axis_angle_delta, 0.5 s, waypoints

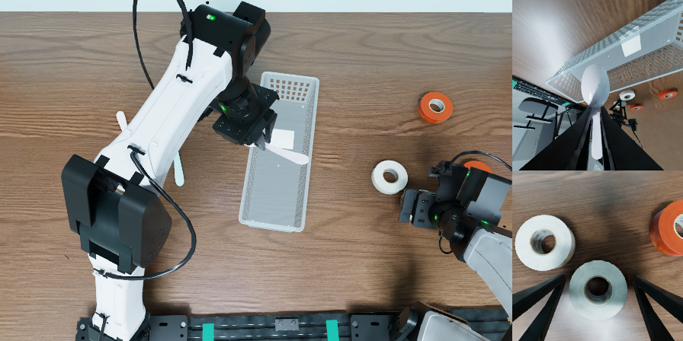R 256 -334 22, 48 -8 -87, -15 -99 0, 92. L 326 12 184, -21 -34 -92, 80 -59 4, 13. Camera 54 25 792, 34 0 -94, 0 -100 0

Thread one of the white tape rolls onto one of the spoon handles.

right position: -0.8 0.4 -0.8; rotation: 0.37 0.87 -0.33 1.2; gripper: 9.2
left position: 0.0 0.0 -0.1; rotation: -0.18 -0.73 -0.66 0.3; gripper: 0.0
